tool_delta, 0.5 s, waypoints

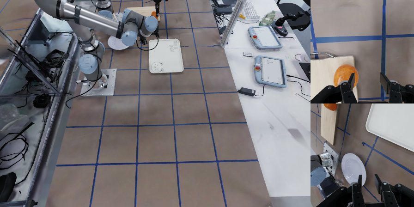R -135 802 977, -33 77 54, 36 64 -68, 28. L -1 890 1402, -1 100 0, -2 0 -100, 53. Camera 1003, -2 88 47, 100 2 0

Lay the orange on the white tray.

R500500500500500500499 L474443500500501500528
